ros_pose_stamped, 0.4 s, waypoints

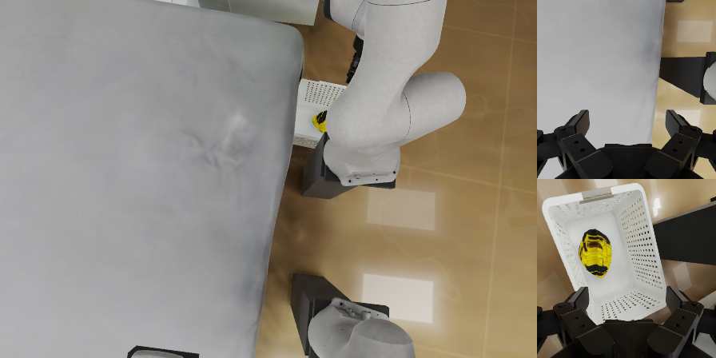R -27 -575 462, 4 35 -93, 36 87 34, 85. L 326 249 867, -3 -1 -100, -100 0 3, 85. Camera 208 -9 1455, 2 -16 -99, -99 -11 0
right_pose: {position: {x: -0.0274, y: -0.5751, z: 0.4620}, orientation: {x: -0.184, y: -0.966, z: -0.181, w: 0.015}}
right_gripper: {position: 0.0850}
left_pose: {position: {x: 0.3257, y: 0.2495, z: 0.8669}, orientation: {x: 0.708, y: -0.706, z: -0.006, w: 0.013}}
left_gripper: {position: 0.0849}

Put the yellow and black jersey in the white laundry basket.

right_pose: {position: {x: -0.0268, y: -0.5667, z: 0.4699}, orientation: {x: -0.186, y: -0.965, z: -0.185, w: 0.026}}
